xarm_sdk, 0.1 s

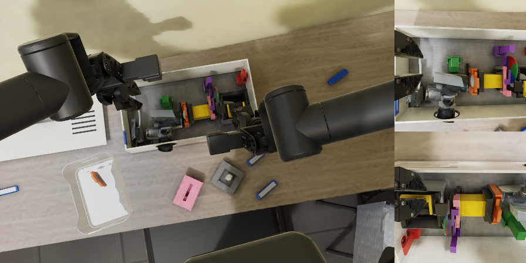R 379 -102 87, 40 14 -91, 91 0 40, 12. L 448 152 152, -1 -22 -98, -100 0 1, 26. Camera 202 34 990, 16 -3 -99, -16 -99 0
right.set_servo_cartesian([379.3, -101.7, 86.5, 155.9, -7.2, 93.2])
right.set_gripper_position(94)
left.set_servo_cartesian([448.1, 152.1, 152.4, 179.6, -12.5, -89.7])
left.set_gripper_position(205)

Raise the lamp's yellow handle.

right.set_servo_cartesian([378.4, -103.6, 87.4, 155.9, -7.2, 93.2])
right.set_gripper_position(51)
left.set_servo_cartesian([448.1, 152.2, 152.3, 179.7, -12.5, -89.7])
left.set_gripper_position(200)
